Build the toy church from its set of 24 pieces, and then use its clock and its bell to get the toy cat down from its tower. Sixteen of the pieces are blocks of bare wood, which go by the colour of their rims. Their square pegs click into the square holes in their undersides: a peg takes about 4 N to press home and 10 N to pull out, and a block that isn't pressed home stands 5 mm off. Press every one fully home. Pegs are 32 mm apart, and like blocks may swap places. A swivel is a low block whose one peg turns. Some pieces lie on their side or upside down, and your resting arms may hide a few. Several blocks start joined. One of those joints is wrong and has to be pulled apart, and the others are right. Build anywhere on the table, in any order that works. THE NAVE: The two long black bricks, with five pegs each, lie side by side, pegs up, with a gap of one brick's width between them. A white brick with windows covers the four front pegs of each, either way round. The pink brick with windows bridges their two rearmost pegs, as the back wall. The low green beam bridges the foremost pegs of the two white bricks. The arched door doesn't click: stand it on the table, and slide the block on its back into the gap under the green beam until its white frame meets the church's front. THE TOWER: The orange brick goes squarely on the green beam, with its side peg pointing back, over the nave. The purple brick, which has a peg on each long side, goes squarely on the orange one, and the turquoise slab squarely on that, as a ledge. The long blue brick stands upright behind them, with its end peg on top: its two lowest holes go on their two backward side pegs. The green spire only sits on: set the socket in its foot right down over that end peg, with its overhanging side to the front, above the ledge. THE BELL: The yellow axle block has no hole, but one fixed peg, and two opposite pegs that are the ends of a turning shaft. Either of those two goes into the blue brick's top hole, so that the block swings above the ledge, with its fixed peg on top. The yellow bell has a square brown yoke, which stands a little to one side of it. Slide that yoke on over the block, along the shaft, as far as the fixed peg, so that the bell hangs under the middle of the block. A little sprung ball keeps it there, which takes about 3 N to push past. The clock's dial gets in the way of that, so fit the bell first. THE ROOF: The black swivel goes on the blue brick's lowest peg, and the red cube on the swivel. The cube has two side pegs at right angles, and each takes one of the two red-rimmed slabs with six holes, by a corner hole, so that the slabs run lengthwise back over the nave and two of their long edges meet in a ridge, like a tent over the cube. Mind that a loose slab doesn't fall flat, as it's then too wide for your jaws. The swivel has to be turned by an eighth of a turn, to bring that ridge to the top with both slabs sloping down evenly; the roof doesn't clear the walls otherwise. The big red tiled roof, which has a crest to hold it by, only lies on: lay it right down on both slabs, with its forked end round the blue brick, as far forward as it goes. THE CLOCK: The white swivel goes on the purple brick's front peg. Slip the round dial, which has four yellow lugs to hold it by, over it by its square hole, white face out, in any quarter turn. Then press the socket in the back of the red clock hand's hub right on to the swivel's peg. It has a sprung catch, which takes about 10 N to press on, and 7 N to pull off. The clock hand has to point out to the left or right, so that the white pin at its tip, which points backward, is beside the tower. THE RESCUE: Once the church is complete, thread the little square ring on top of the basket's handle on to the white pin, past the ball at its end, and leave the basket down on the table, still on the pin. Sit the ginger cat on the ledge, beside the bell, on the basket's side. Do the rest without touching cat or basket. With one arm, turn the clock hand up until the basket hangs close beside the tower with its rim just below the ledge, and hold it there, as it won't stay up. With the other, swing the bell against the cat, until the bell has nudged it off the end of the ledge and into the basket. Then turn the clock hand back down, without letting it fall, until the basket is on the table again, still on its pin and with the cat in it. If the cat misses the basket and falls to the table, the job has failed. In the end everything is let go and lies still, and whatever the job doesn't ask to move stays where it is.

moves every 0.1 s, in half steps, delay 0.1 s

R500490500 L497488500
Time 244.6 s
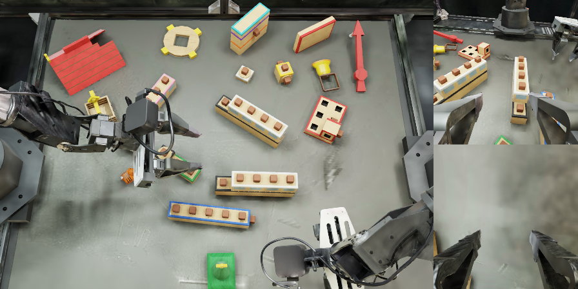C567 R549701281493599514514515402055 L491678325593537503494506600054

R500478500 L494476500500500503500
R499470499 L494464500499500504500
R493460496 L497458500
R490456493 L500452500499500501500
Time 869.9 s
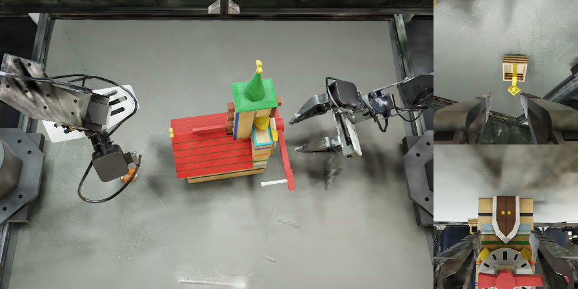C567 R536694339414550487515501401054 L444677344487590542591494541033

L479534515504500513500
L483532514504500510500
L484530515503498509500
L486524511504498507500
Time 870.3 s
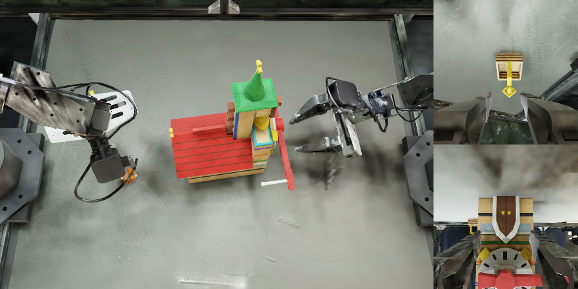C567 R536694339414550487515501401054 L441681346483588545592498539033

L489522511503496506500
L489524511503496506500
L489524511500496506500
L489524511
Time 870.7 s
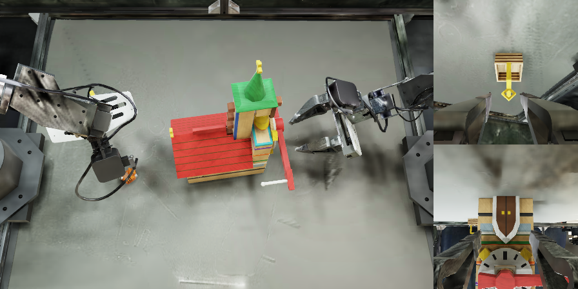C567 R536694339414550487515501401054 L440684347482587545592498539033

L489518508
L491512506
L491510503
L490510504503498506500
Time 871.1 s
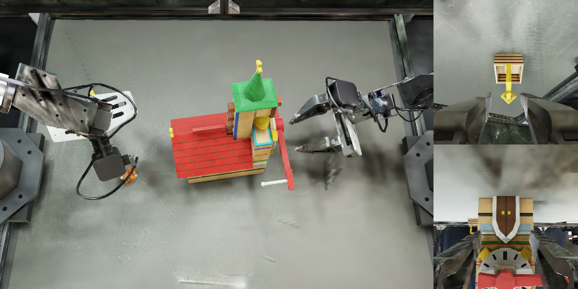C567 R536694339414550487515501401054 L440685348482588545592498539033

L490510504503498506500
L490512504501498507500
L493506501
L496502501
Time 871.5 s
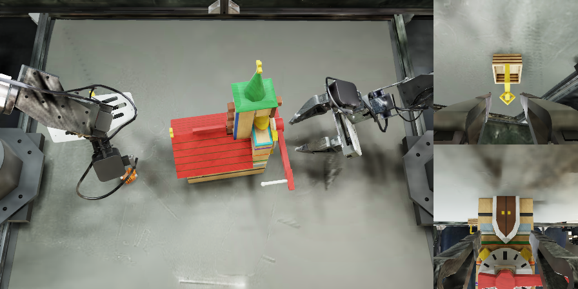C567 R536694339414550487515501401054 L439686348481587546592500539033

hold
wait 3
L499510507
L496520510
L496524513
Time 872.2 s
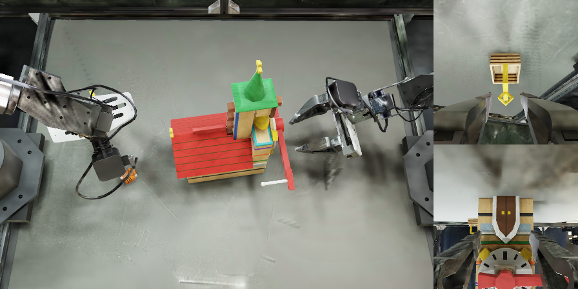C567 R536694339414550487515501401054 L439687349479587546592501540033

L497522511
L498522510
L498520510
L498518510
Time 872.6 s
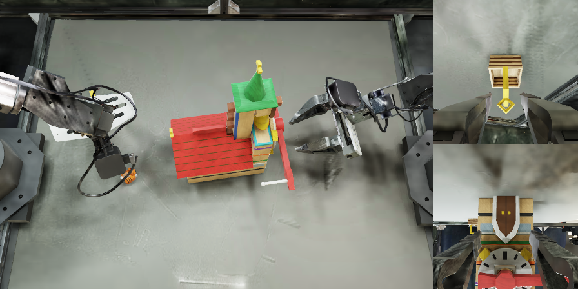C567 R536694339414550487515501401054 L438691351479587546592501540033

L499516507
L500514506
L500514506
L499514507
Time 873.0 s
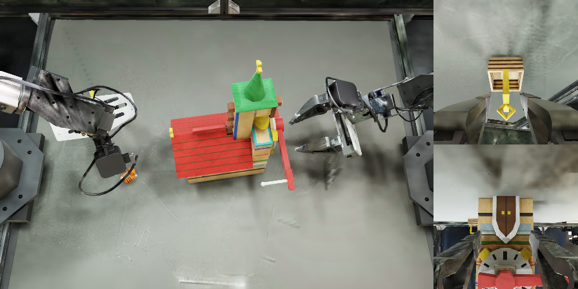C567 R536694339414550487515501401054 L437694352479587546592501540033

L499514507
L499508504
L501504501
hold
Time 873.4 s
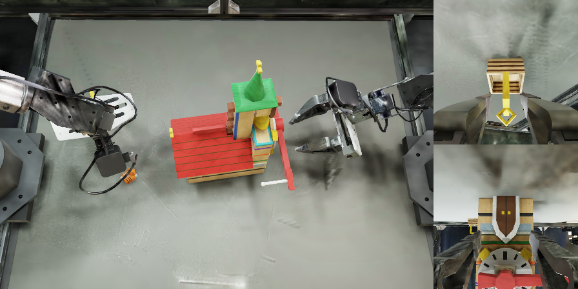C567 R536694339414550487515501401054 L437696353479587546592501540033

hold
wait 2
L503500500500500497467
L500500500501500499467
L497500500500498500481
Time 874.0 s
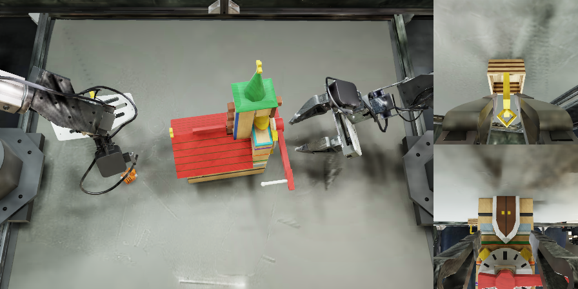C567 R536694339414550487515501401054 L437696353480587546592500540013

L500498500500500500493
L501498499500500500493
L503498500500500500493
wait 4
L510486499500500494493
L517472500500500492493
L517448500500502492493
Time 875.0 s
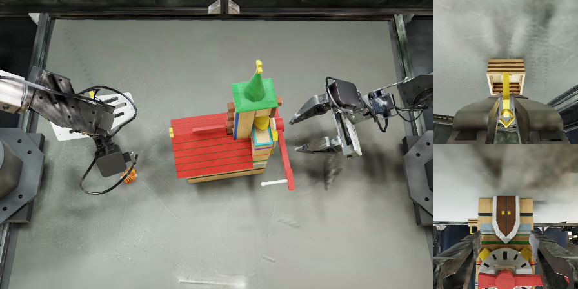C567 R536694339414550487515501401054 L437695353480587545591500541008

L514434500
L510426499
L510424496500504497493
L520446480497518494493
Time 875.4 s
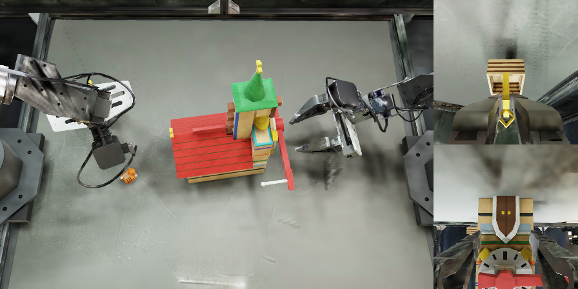C567 R536694339414550487515501401054 L439685354482587546591498541008

L530472462493532493493
L540488450490542490493
L543494444489544489493
L536498442490546490493
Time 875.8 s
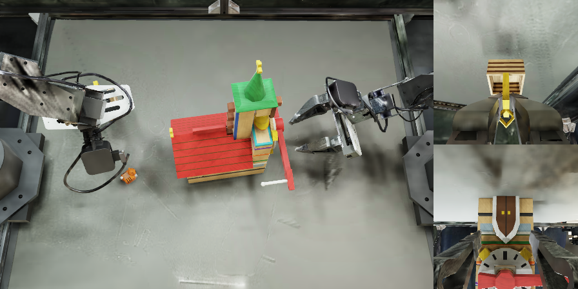C567 R536694339414550487515501401054 L443680348493589544597496524008

L532500441492546491493
L529498438492546491493
L528498437492546491493
L523498435492546491493
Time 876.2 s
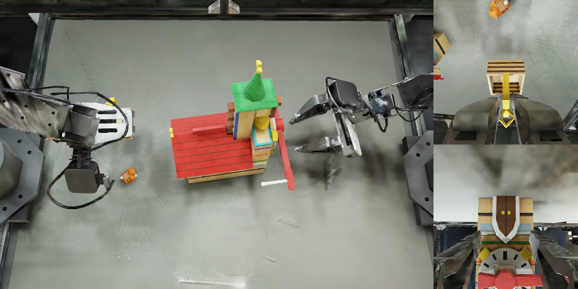C567 R536694339414550487515501401054 L449679338509592539600491497008

L522498434492548491493
L521496432493546490493
L518494429493546490493
L516494431493546490493
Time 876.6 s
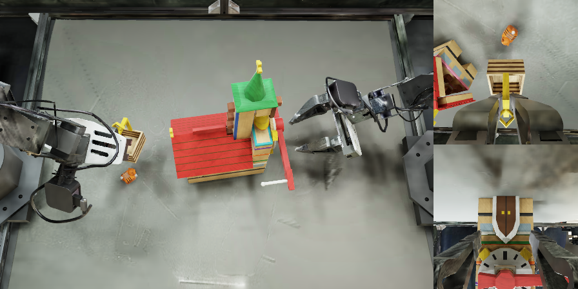C567 R536694339414550487515501401054 L453678328524592531594485471008

L516494428494546489493
L519494425496546490493
L521496421497548491493
L526498418497546491493
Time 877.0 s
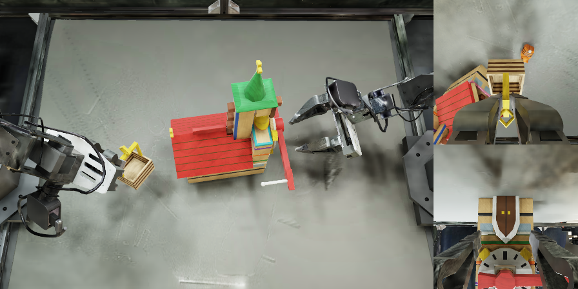C567 R536694339414550487515501401054 L457676316536591520582479446008

L531498417497546491493
L522498442499532493493
L530494442500530492493
L540494435503536492493
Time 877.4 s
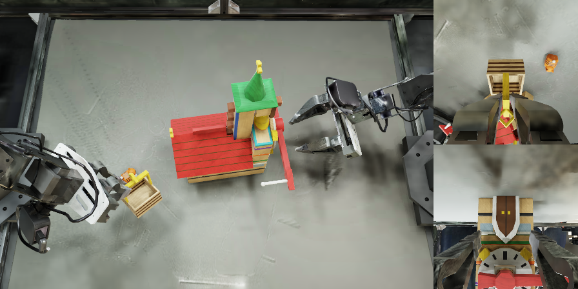C567 R536694339414550487515501401054 L460676304543590510566476429008

L559498434507544493493
L571500447511546492493
L581504474514538495493
L586506494517532495493
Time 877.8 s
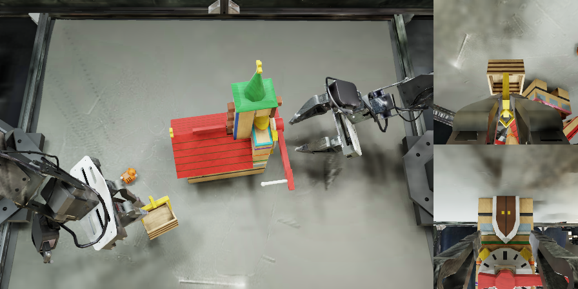C567 R536694339414550487515501401054 L470677295548588504544480413008

L573504509514522495493
L569506519514520497493
L575510525517520497493
L577510531517520497493
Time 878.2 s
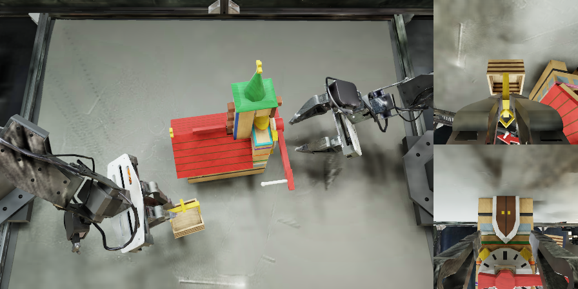C567 R536694339414550487515501401054 L482679296549587505529489405008

L577514533516518499493
L577512536516518499493
L558508528511512497493
L554502518504506496493
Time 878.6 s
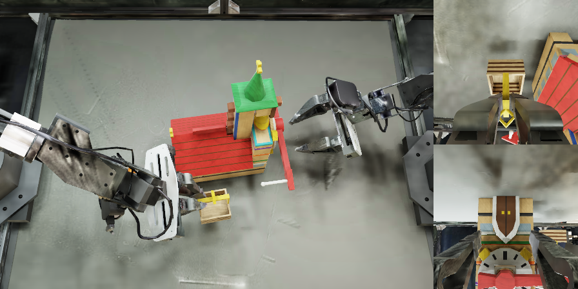C567 R536694339414550487515501401054 L494683303549587509518500402008

L554496509
L545494509
L541492508
L537492506
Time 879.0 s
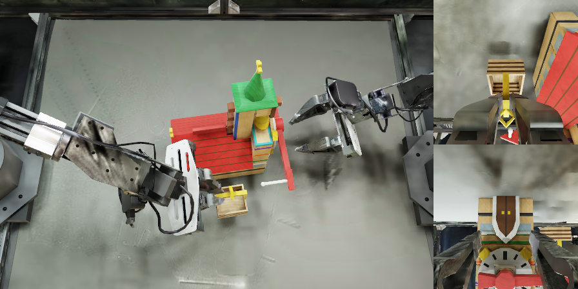C567 R536694339414550487515501401054 L502684305549586509516501401008

L534490506
L525490506
L520490506
L520492506
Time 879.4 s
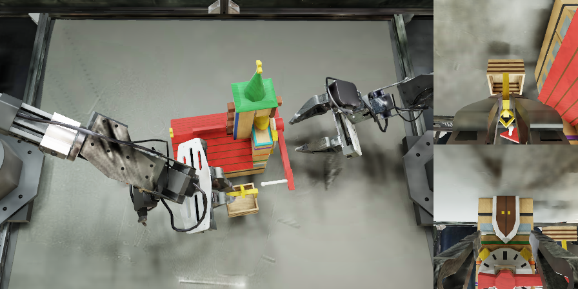C567 R536694339414550487515501401054 L506684305550586509516501401008

L518490507
L520490509
L521488507
L520488509
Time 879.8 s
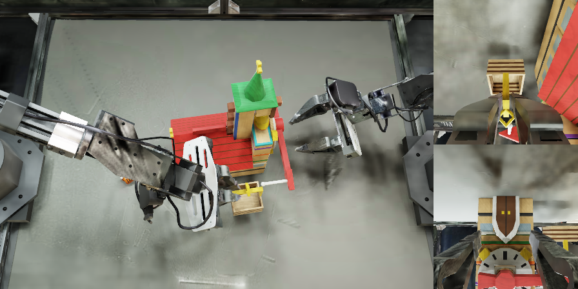C567 R536694339414550487515501401054 L508684306550586509515501401008

L514488503
L508488503
L507490501
L507490501
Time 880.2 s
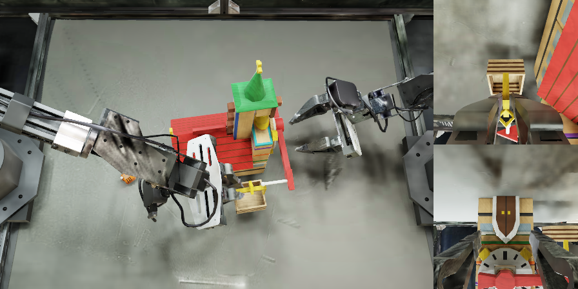C567 R536694339414550487515501401054 L510684307550586509516501401008

L507488501
L507488501
L506490500
L504490499
L501494501
L501496501
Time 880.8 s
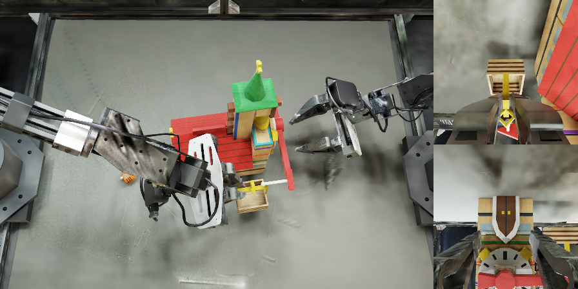C567 R536694339414550487515501401054 L510683307550586509516501401008

L500496500
L500496500
L500496500
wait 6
L503502500
L506504503
L510502504
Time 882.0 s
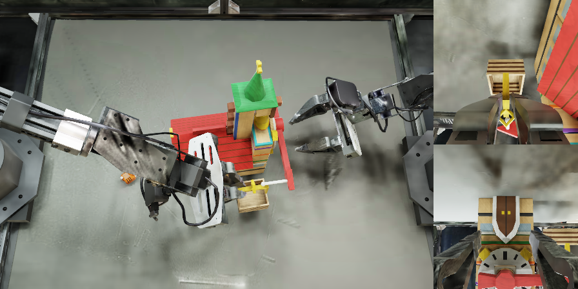C567 R536694339414550487515501401054 L511683307551586509515501401008

L511502503
L510506502
L510510502
L507512501
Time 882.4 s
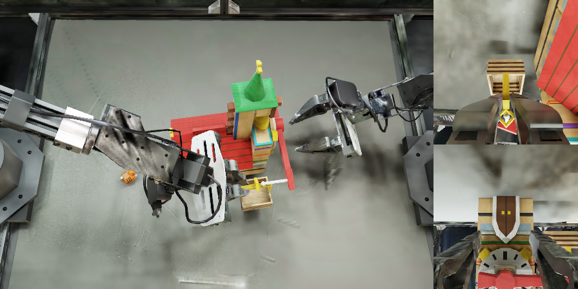C567 R536694339414550487515501401054 L512682308552585508516500401008

L504512501
L503512500
L501512499
L501506499
